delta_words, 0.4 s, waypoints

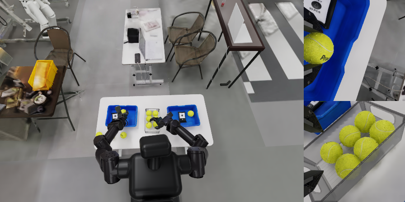R 5 1491 522, -49 86 16, 57 46 -69, 76. L -305 1527 662, -11 75 65, 94 -13 31, 62. Camera 1602, 0 89 46, 100 0 0

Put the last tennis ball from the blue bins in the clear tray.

R right 112 up 42 away 16 tipaway 7 cw 5 tipright 10 open 7 L right 47 up 43 near 27 tipnear 3 ccw 6 tipright 9 close 13
